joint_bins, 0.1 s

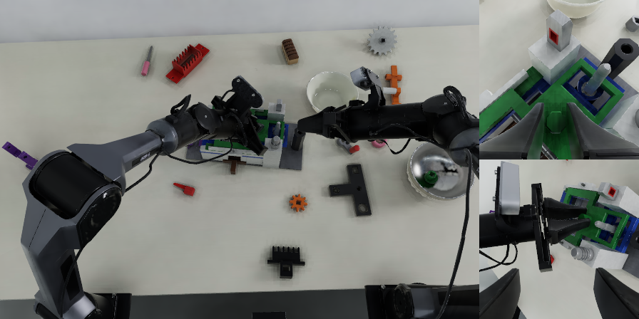R joints -1 91 -51 69 62 -50, 317 -134 207, 26 80 -54, 25 -60 -76, 60. L joints -34 115 -71 -54 15 66, 387 -28 94, 39 -53 -76, -80 -60 1, 18. Camera -17 -1 830, 40 1 -92, -2 -100 -2

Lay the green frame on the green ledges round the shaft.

120 119 134 108 119 143 154 128 128 128 127 127 128 77
